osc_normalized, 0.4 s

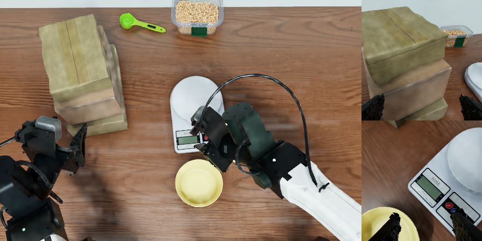R 274 -9 152, 39 54 -75, 80 -60 -1, 39. L 282 282 237, 94 -23 -27, -24 -97 0, 62. Camera 39 34 921, 35 2 -94, 0 -100 -2

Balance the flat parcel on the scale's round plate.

[0.456, 0.365, 0.316, -0.010, -0.363, 0.371, 0.22, 0.282, 0.360, 0.167, 0.147, 0.123, -0.163, 0.17]
